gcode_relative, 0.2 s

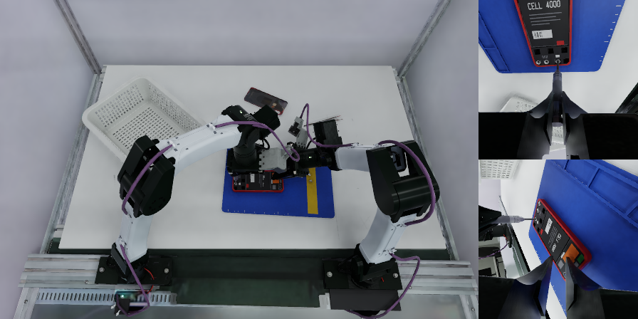R 288 -88 35, 13 82 -55, 33 -56 -76, 22. L 266 38 92, -1 -9 -100, -100 4 1, 14. Camera -157 15 946, 48 1 -88, 2 -100 -1

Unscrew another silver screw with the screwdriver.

T1 G91 G1 X0.0 Y0.0 Z0.0 A-0.1 B0.0 C0.3 S22.9
T2 G91 G1 X0.1 Y0.5 Z0.1 A0.4 B-0.3 C16.0 S0.0
